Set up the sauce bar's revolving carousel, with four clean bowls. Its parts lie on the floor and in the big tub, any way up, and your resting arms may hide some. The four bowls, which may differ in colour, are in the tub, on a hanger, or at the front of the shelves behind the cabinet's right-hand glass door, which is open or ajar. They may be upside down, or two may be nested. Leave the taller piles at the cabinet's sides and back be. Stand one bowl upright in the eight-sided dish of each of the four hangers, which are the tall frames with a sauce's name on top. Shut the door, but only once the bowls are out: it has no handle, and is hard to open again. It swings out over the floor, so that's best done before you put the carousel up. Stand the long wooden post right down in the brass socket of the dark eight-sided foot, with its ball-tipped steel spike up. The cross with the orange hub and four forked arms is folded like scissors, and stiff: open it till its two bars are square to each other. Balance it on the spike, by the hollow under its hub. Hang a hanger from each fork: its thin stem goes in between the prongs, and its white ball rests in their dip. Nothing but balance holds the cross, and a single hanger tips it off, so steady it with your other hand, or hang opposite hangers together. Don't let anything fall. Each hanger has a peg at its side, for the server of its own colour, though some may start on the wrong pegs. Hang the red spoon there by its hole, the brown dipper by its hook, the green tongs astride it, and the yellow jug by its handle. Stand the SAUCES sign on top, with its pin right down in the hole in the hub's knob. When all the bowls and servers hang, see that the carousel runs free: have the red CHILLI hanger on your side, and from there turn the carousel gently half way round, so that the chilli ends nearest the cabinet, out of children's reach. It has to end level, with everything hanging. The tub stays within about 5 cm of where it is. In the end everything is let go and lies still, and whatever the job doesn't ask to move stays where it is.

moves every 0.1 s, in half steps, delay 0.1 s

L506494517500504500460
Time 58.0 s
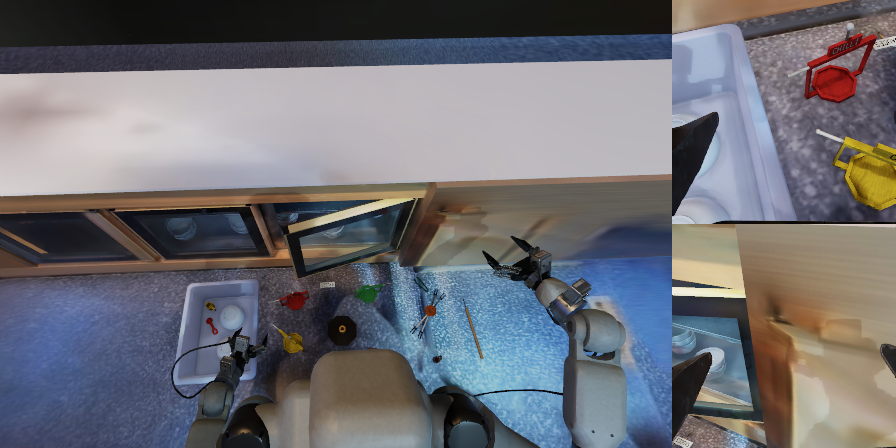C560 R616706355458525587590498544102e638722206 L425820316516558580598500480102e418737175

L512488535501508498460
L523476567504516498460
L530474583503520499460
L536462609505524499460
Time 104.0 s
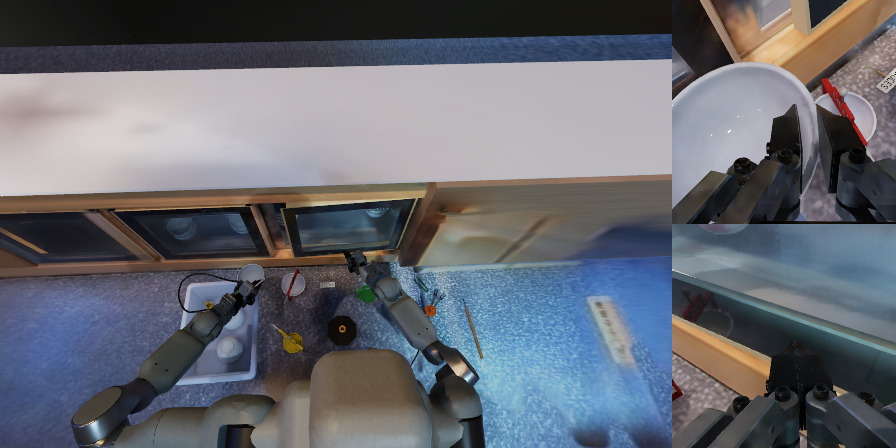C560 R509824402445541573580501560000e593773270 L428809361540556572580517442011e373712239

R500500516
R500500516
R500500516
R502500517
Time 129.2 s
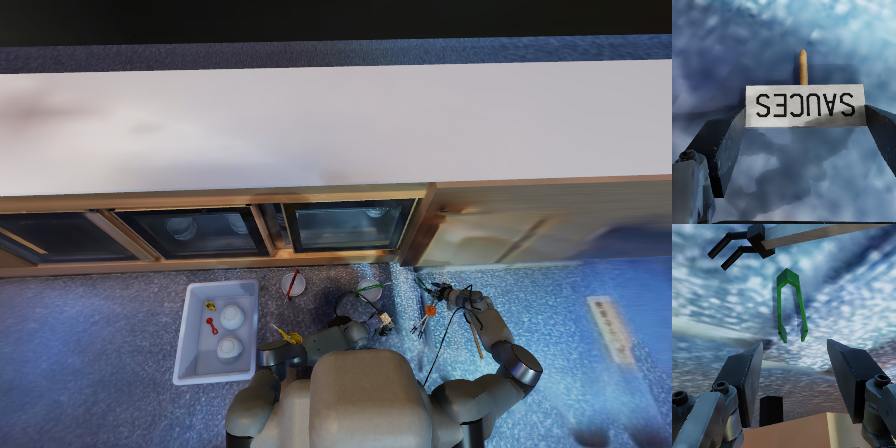C560 R611865376460575553420499441042e629748270 L562878337553577535554501416071e451773279

L500502500500500500514
L500500500500500500512
hold
L502496501
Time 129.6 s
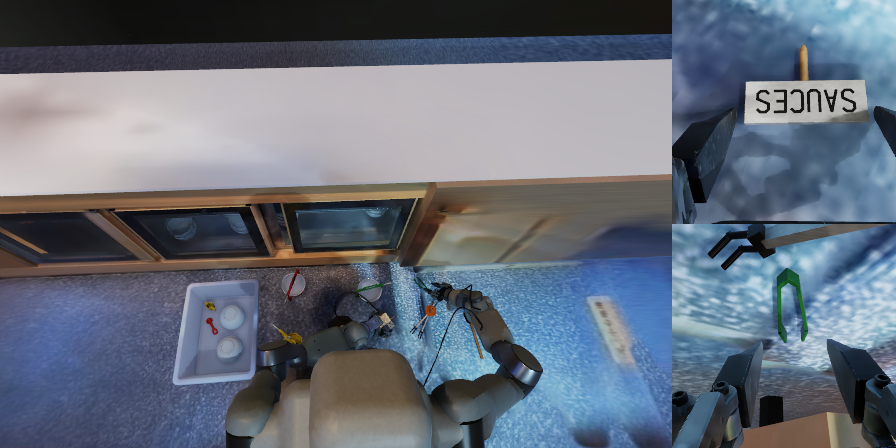C560 R611865376460575553420499441042e629748270 L562878337553577535555501416083e451773278

L502496501
L502496501
L502496501
L502496501
R498498503494498494500 L491482495
R496496507490496489500 L481468489
R492490514491494488500 L473446482
R494492510491494488500 L475426479
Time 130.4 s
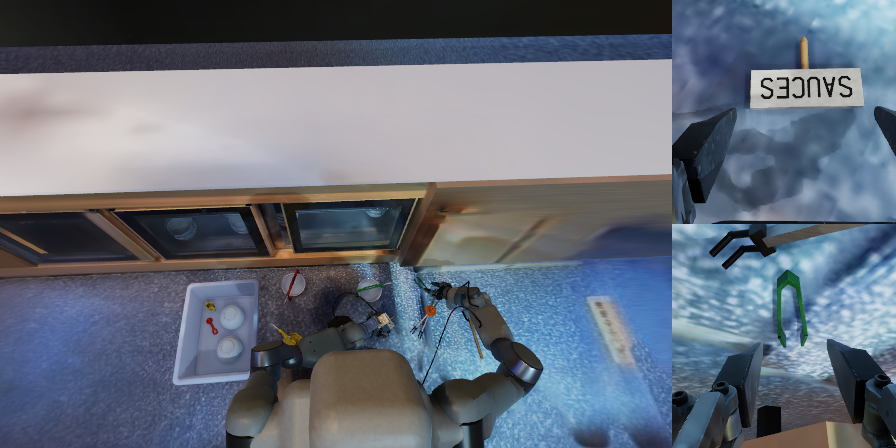C560 R610865376463579548421500439042e629747271 L558875335552577535554501416083e445772278

R493492508490496489500 L487404486
R495492509488496488500 L497392494
R498494508494496494500 L487396502500498496500
R494494506 L469408510500494496500
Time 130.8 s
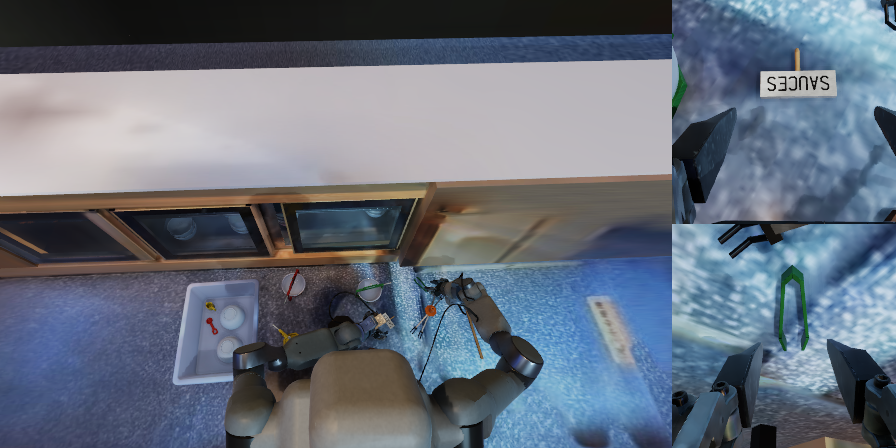C560 R610865377468585541422502437042e629745275 L554861331552578535554501416083e434770276

L435420508500492500500
L415422506500492500500e411458497
L396436504500492500500e399444494
L387448508502494501500
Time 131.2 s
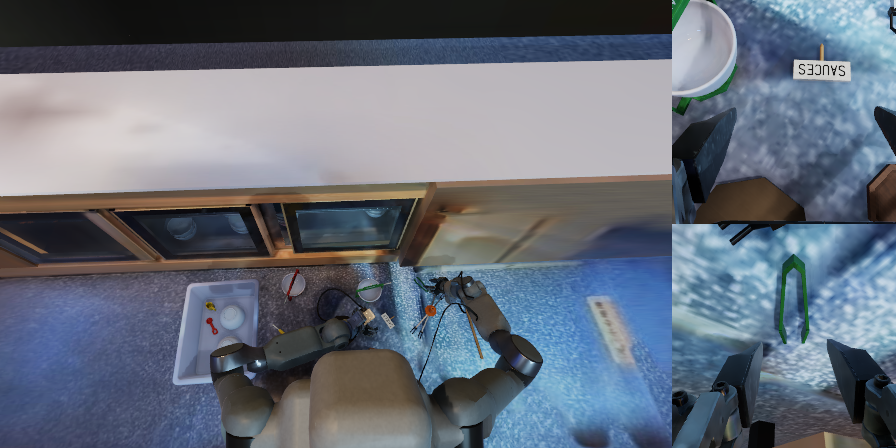C560 R609864379468585541423502436042e629745275 L538844332550579537560500420083e417763274

L380470504500494500500
L376482506
L370492505500496500500
L367494506500496500500
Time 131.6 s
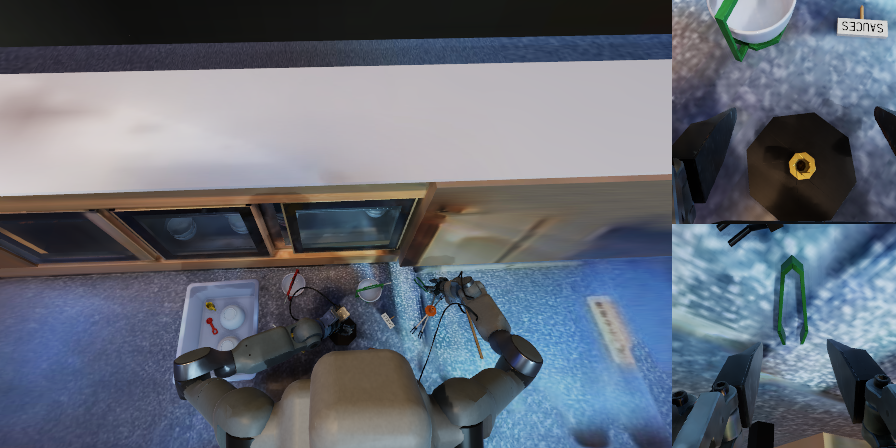C560 R609864378468585541423502436042e629745275 L512840332548579538562500422083e398751268

L370494508500496500500
L368496508501494503500
L368494508
L367496506500496500500
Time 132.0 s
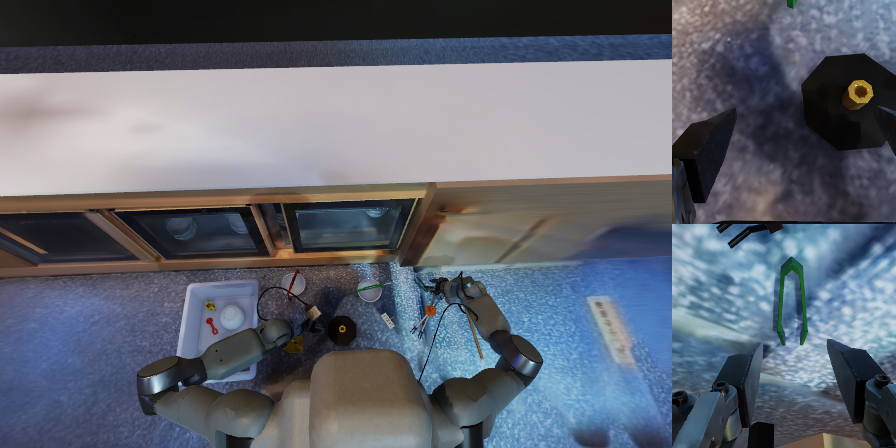C560 R609864378468585541423501436042e629745275 L485839333547579539564500424083e384736259

L360500509499494502500
L358502510500494504500
L362500507501494503500
L362502507501494503500e481456461
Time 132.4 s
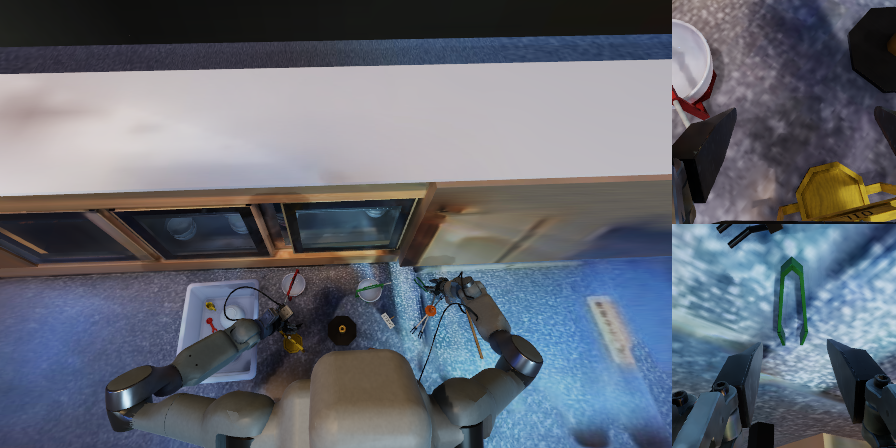C560 R609864378468585541423501436042e629745275 L459839333546579540566499425083e377722252

L363502508499494502500e486464464
L365500509499494502500
L371500510500494504500
L381502509500494504500
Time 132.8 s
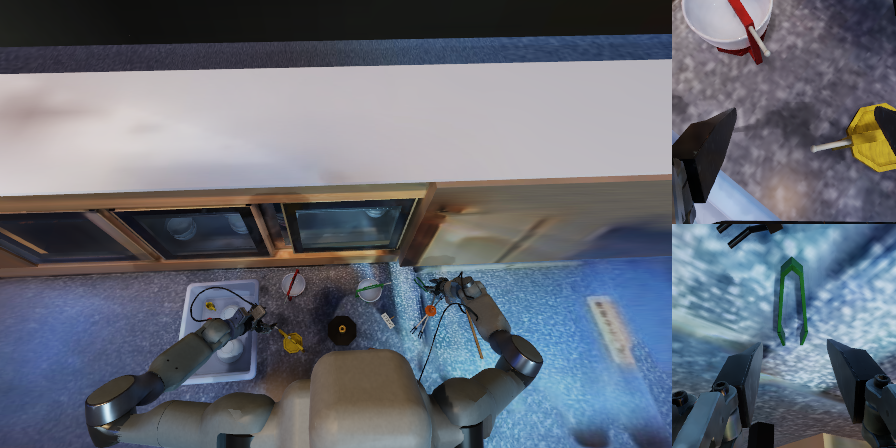C560 R609864378468585541423501436042e629745275 L433839334544580541568499427083e374714246

L389500507
L385500507501494503500
L379506508501492503500
L382512508499494502500
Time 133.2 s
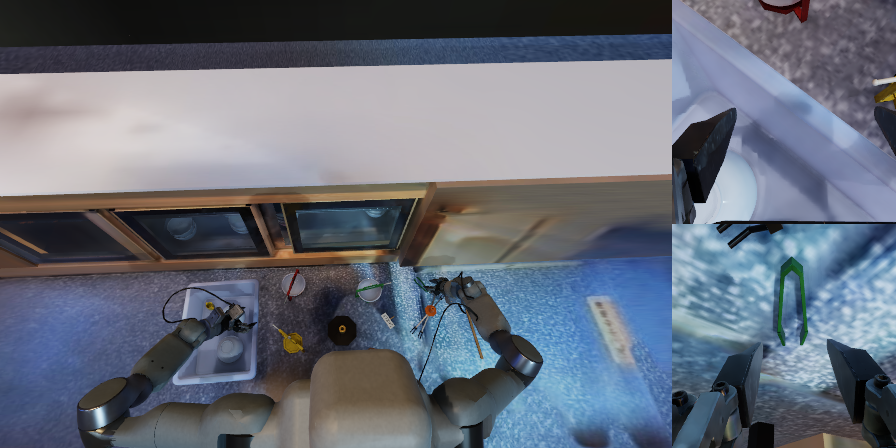C560 R609864378468585541423501436042e629745275 L411839334543580541570500429083e373711244

L380532507498492503500
L382548512500488504500
L400554509501490503500e516560512
L412554504498490503500e519564511
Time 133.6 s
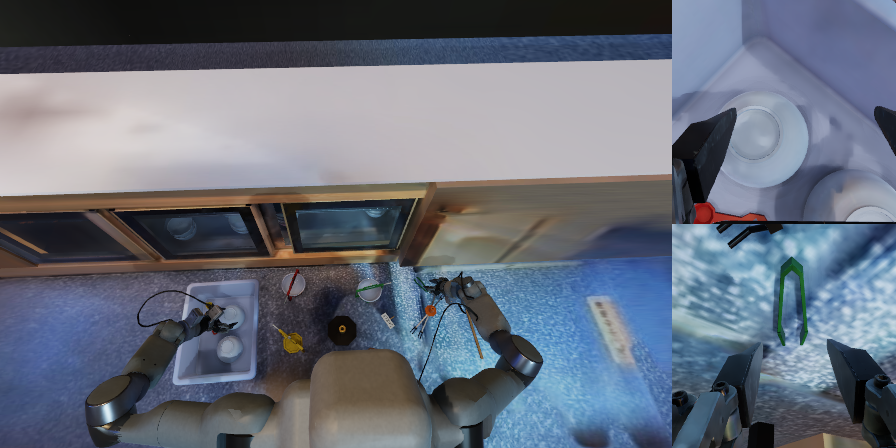C560 R609864378468585541423501436042e629745275 L390846335540581542573500432083e374716246

L435542504499490502500
L452528507501494503500
L474514505
L490502508
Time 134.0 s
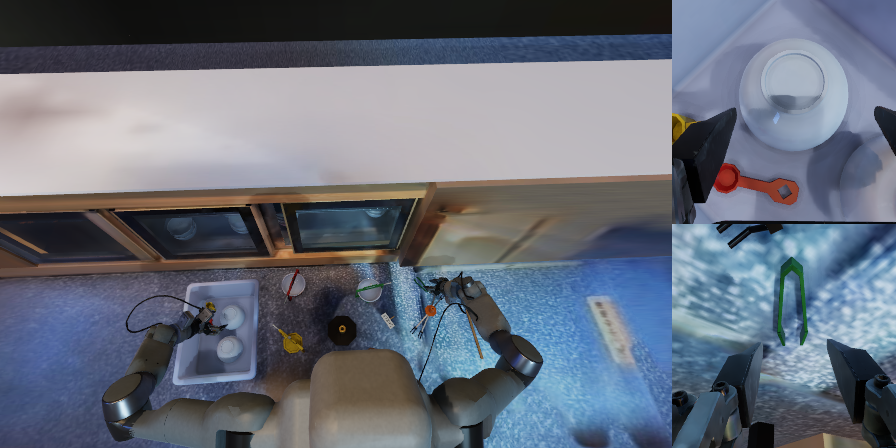C560 R609864378468585541423501436042e629745275 L378854334537582543576500435083e377725248

L499496509
L502496508
L503496506
L503498506
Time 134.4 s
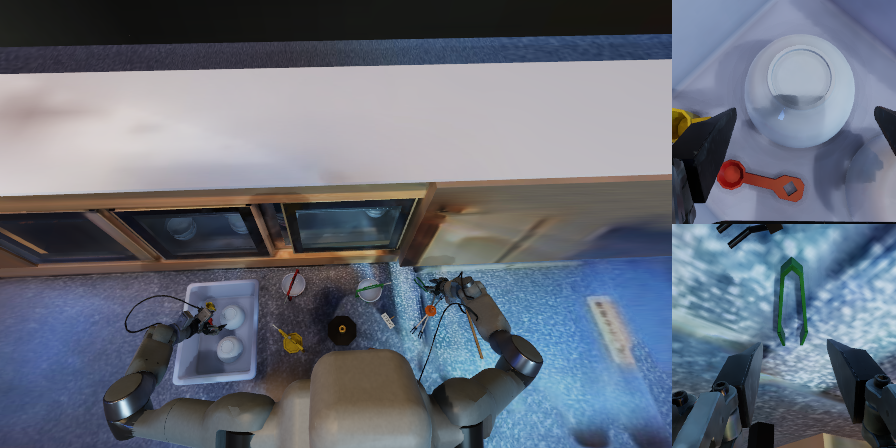C560 R609864378468585541423501436042e629745275 L377854334536583543576500435083e377725248

L502498504
L501498505
L501498505
L502498504
L502498504
L501498505
L501498505
L502498504
L502498504
L501498505
L501498505
L502498504
L502498504
L501498505
L501498505
L502498504
L501498503
L501498503
L500498504
R502512501505500507500 L500498504
R501526503512502516500 L500498504
R500542507507502511500 L501498505
R496542511 L501498505
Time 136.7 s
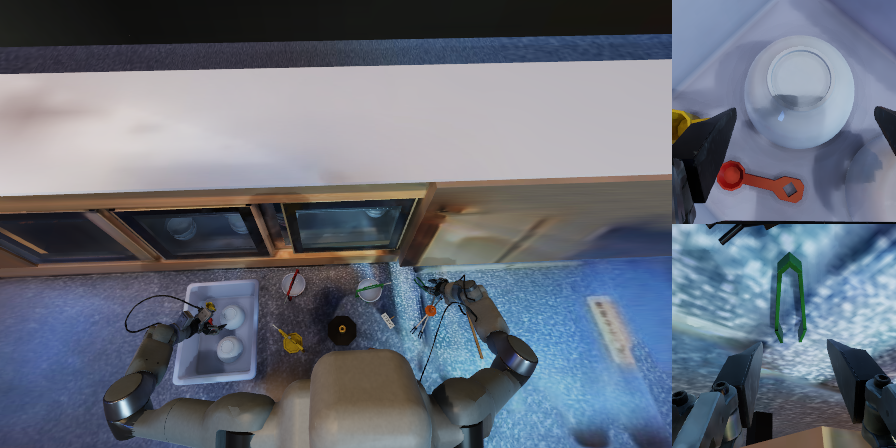C560 R608867379462581545423499436042e626748276 L378854335536582543576500435083e377725248

R491528523
R494514518
R497514512
R497514512
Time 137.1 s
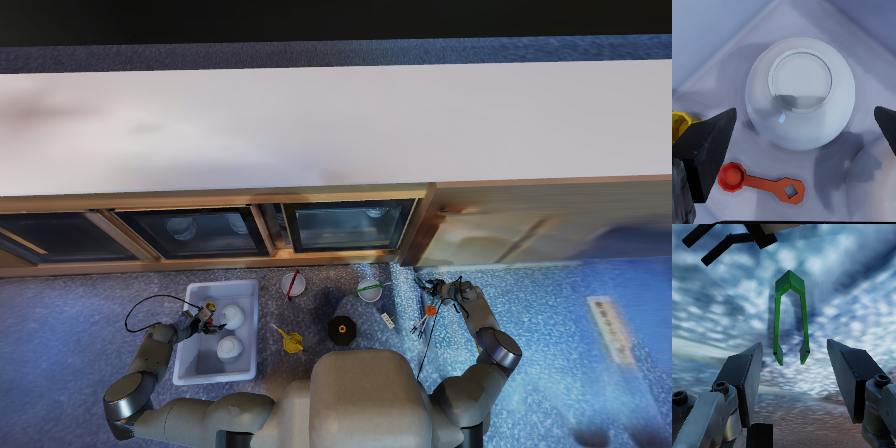C560 R607873381461581545423499436042e619752281 L378854335536582544576500435083e377725248

R493512512
R497506510
R497506510
R494508510
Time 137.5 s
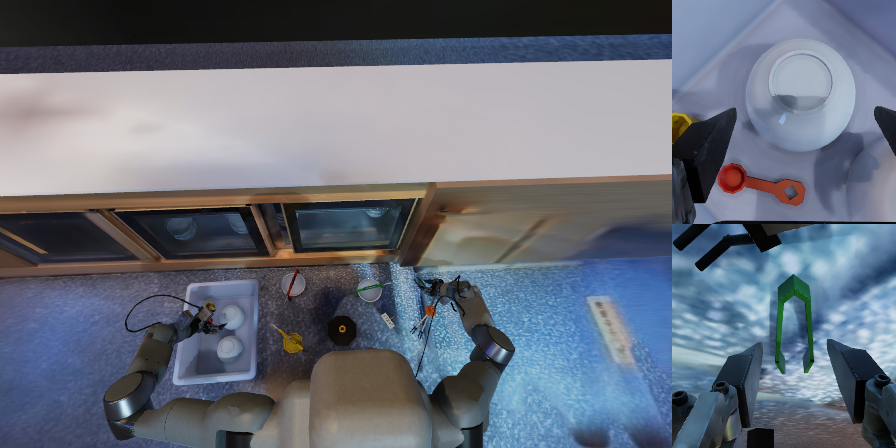C560 R606875382462581545423499436042e615753284 L378854335537582544576500435083e377725248

R493510512
R496510511
R498504508
hold
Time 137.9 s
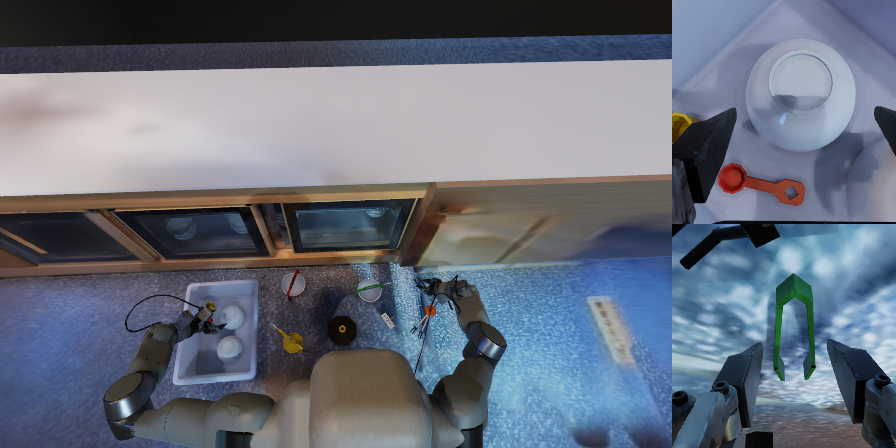C560 R604877384461580545423499436042e612755287 L378854335537582544576501435083e377725248

hold
hold
R502500501501500498460
R502500501501500498460
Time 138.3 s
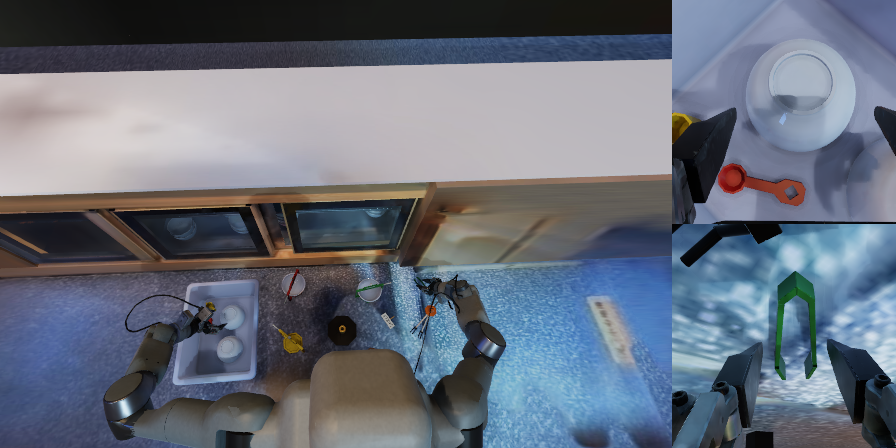C560 R604877384462580545423499436037e611755287 L378854335537582544576501435083e377725248

R499502497500500500470
R499502497500500500476
R501502498500500500476
R501502498500500500476
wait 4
R499484497
R499466497
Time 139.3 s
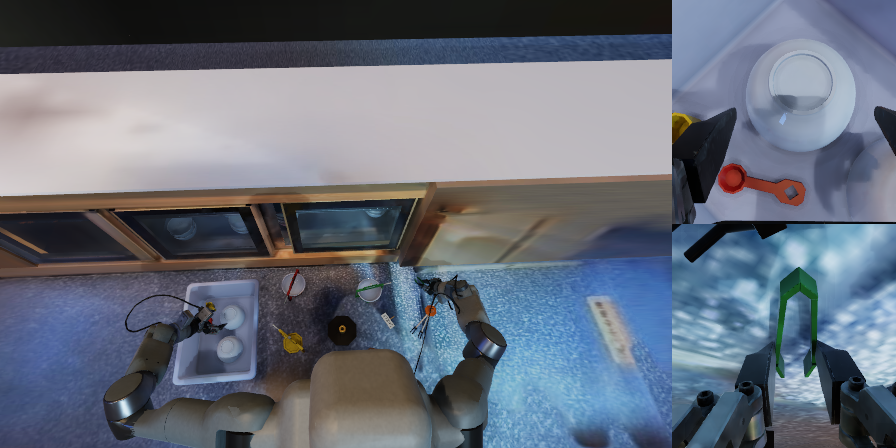C560 R605877384462581545423500436025e613754286 L378854335536582544576501435083e377725248

R493456500496506502490
R482456503493510505490
R469468501487520511490
R471480497481530512490
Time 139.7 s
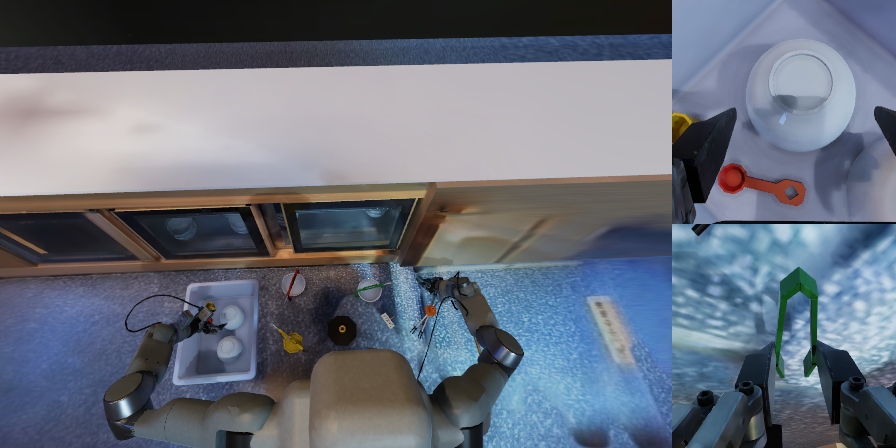C560 R605871383464582544420497440025e620751281 L378854335536582544576501435083e377725248

R467488492476536514490
R466488494473540514490
R465488496475540515490
R461488496475540515490
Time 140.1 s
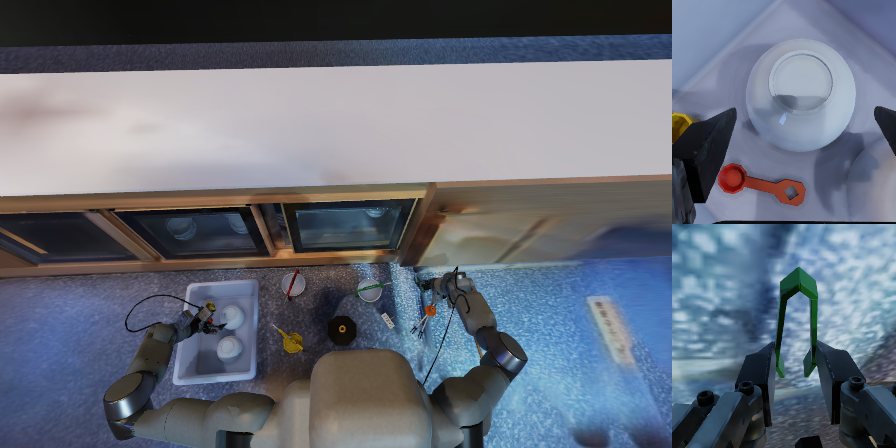C560 R600868381468587537407478470025e621751279 L378854335536582544576501435083e377725248

R465490496476538514490
R466490499476536514490
R473492498479532513490e490502513
R477492500482530510490e506480525
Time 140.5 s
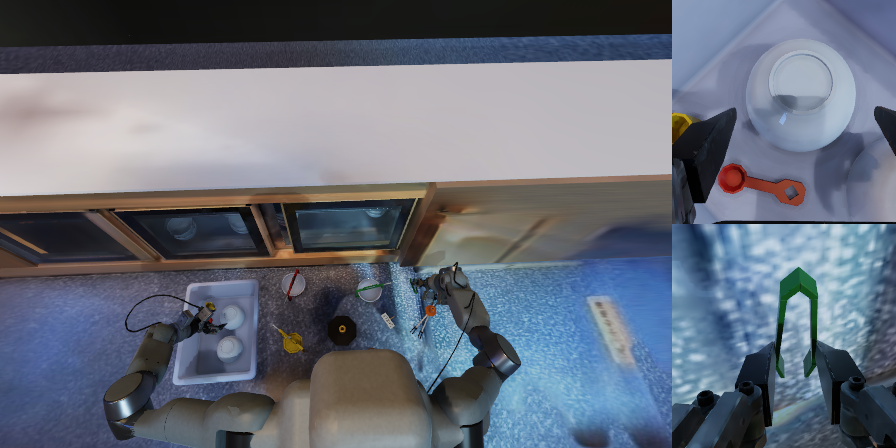C560 R593867379468590529406466502025e618754279 L378854335536582544576501435083e377725248

R488494497483526506490
R486494496483524506490
R481492496481526509490e505474531
R486492496479528508490e501478531
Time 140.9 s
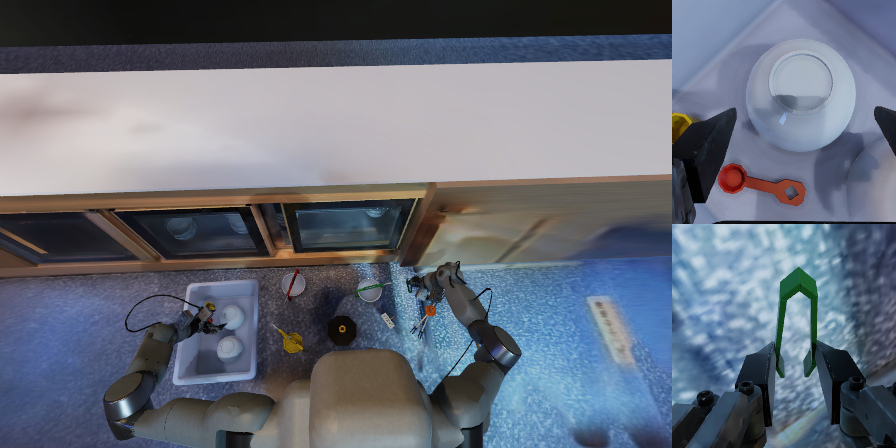C560 R588867378466591523412461527025e619751283 L378854335536582544576501435083e377725248

R489494498478530506490
R480494498479532508490
R471492497477534512490
R476492498477538512490
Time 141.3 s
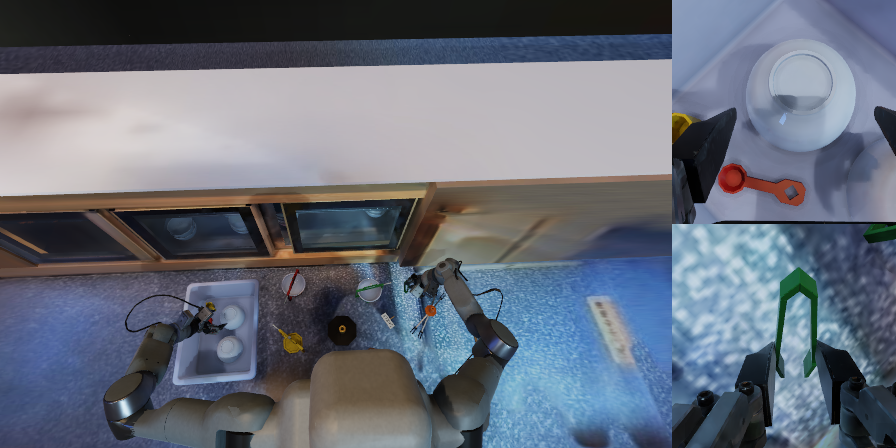C560 R585866376465593514424463553025e617750288 L378854335536582544576501435083e377725248

R475492499474540513490e484498519
R473492496473542514490e483498520
R480494498475538511490
R479494497475536511490
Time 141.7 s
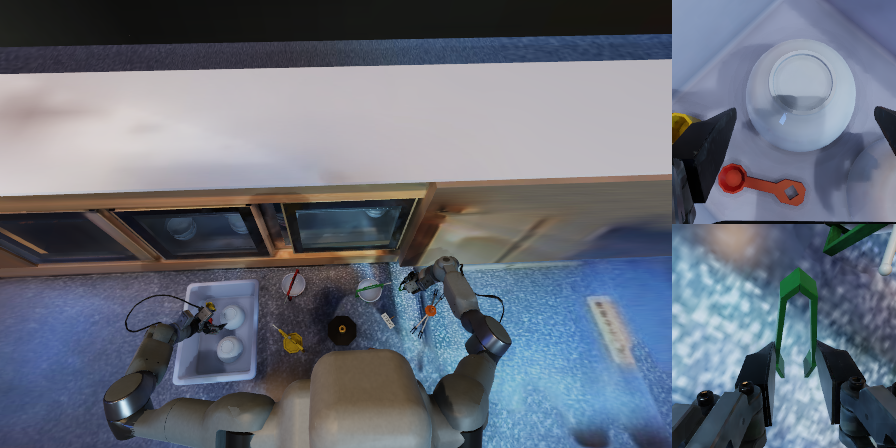C560 R579865374459591507447470579025e613751291 L378854335536582544576501435083e377725248

R483494502482528508490
R487492506490518506490
R495494504496510502490
R499496506
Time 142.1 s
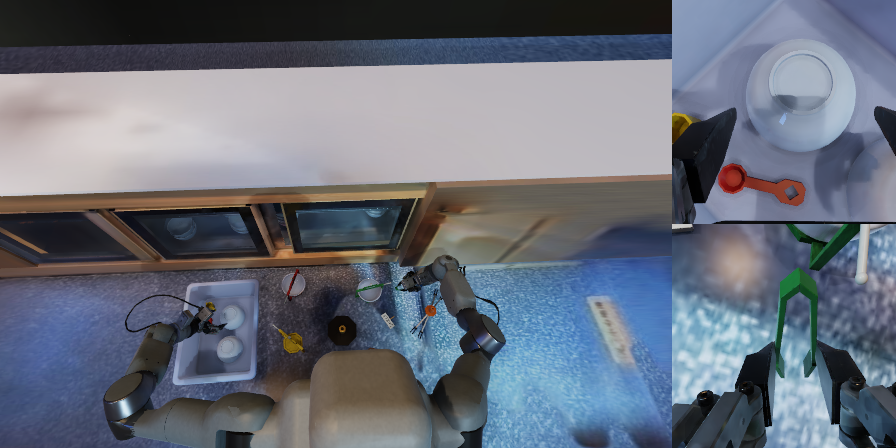C560 R576864373456590504463478590025e610752292 L378854335536582544576501435083e377725248

R498498503
hold
hold
R494496526502498501490
R489494551503498502490
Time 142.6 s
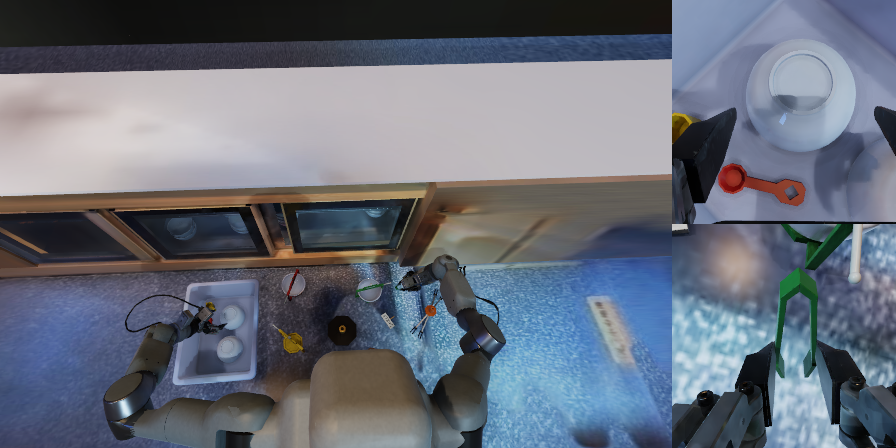C560 R576864374456590504463478590025e609752293 L378854335536582544576501435083e377725248

R490490545
R491494520
R485502503
R471500497
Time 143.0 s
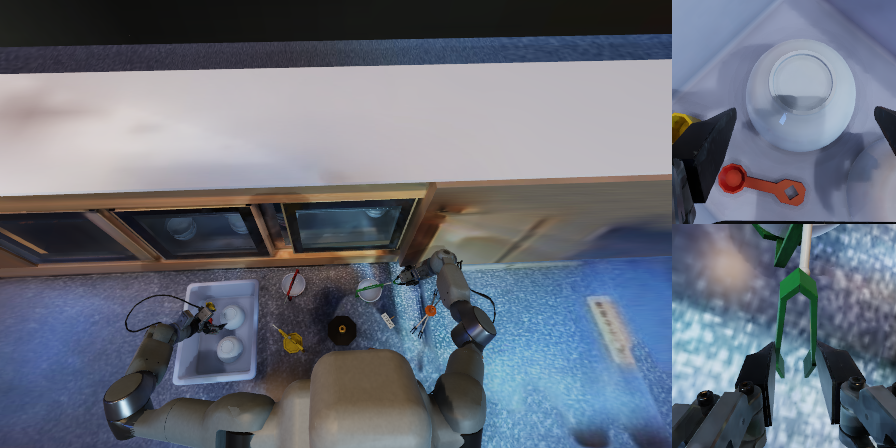C560 R574863381455589505464476590025e604751298 L378854335536582544576501435083e377725248

R469500494
R473500491
R479500492
R484498495
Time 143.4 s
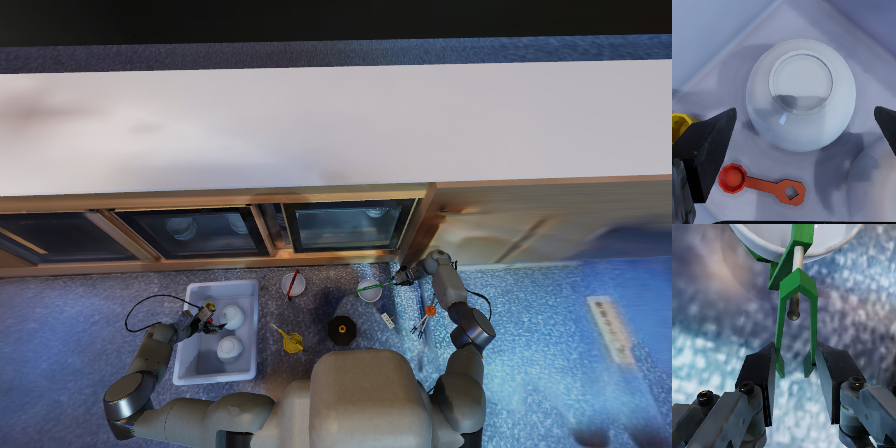C560 R568864380455589505463476590025e604752297 L378854335536582544576501435083e377725248

R494504499
R498510503
R498508503
R500506507
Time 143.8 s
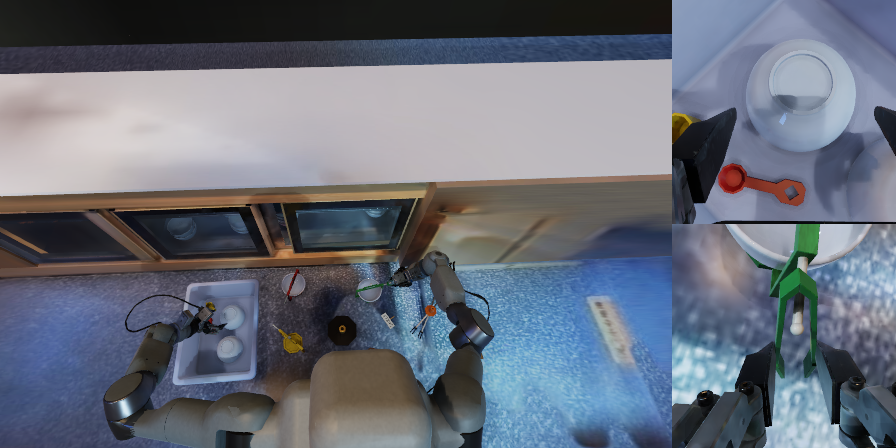C560 R567865379455589505463476590025e603753297 L378854335536582544576501435083e377725248

R505508507
R506508506
R504502505e497490512
R501498505e502490508
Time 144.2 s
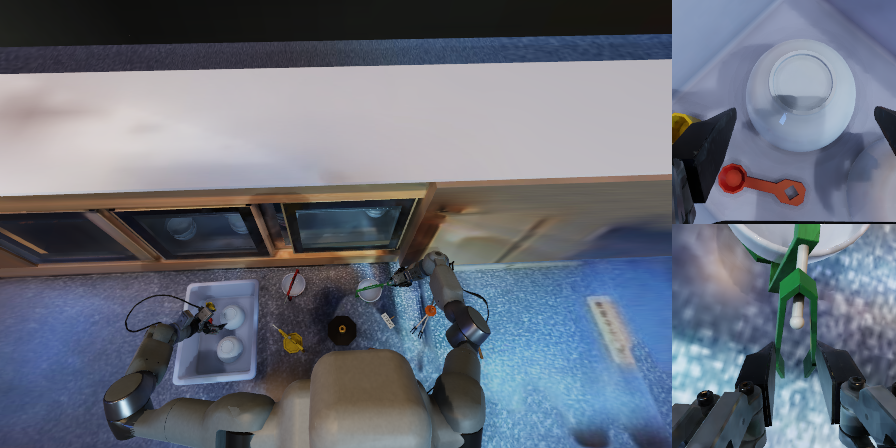C560 R567867380454589505463476590025e601753299 L378854335536582544576501435083e377725248

R505500503
R505498503
R501498503
hold
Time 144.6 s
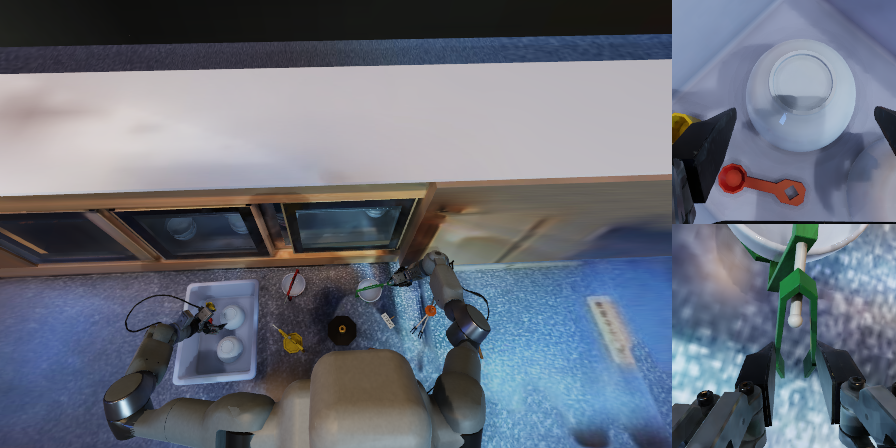C560 R567867380455589505463476590025e601752300 L378854335536582544576501435083e377725248

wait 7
R500500500500498500514 L500500500500500500518
R500500500500498500514 L500500500500500500518
R500500500500500500512 L500500500500500500513
hold
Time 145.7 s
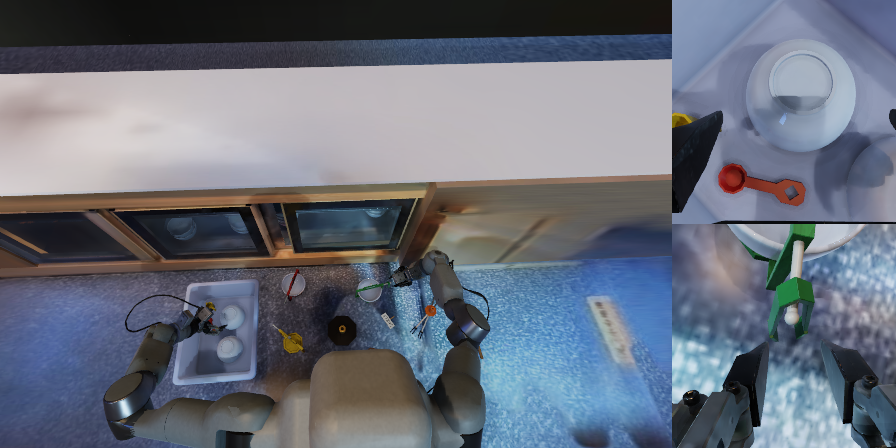C560 R567866381455589505462476590036e601752300 L378854335536582544576501435099e377725248

hold
hold
hold
hold
